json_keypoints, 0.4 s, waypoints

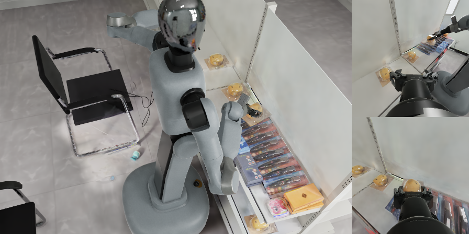R 447 41 141, 73 36 -58, 45 -89 1, 73. L 259 503 212, 53 -52 -67, -70 -72 -1, 102. Camera -308 -945 1432, 19 62 -76, 96 -29 0
{"right": {"points": [358.9, -2.6, 210.6, 425.7, 82.5, 140.9, 467.4, -0.6, 141.5]}, "left": {"points": [195.4, 564.9, 292.4, 216.9, 459.4, 211.7, 302.0, 546.5, 212.4]}}

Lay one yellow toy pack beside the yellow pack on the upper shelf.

{"right": {"points": [374.6, 153.9, 181.6, 455.7, 224.1, 112.7, 481.3, 142.4, 112.9]}, "left": {"points": [195.2, 565.0, 292.2, 216.7, 459.4, 211.5, 301.8, 546.5, 212.2]}}
